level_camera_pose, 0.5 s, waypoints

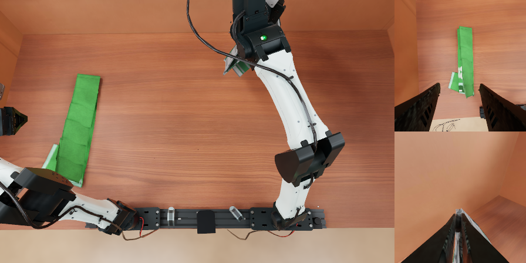R 178 482 532, 47 23 85, 84 17 -51, 11. L -501 602 243, 4 89 45, 100 -1 -7, 63. Camera 890, -1 95 32, 100 1 0
R545621383547523585584517449011 L375651311504589545600499493063

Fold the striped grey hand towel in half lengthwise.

R562630370565525572570519431000 L375651311504589545600499493062
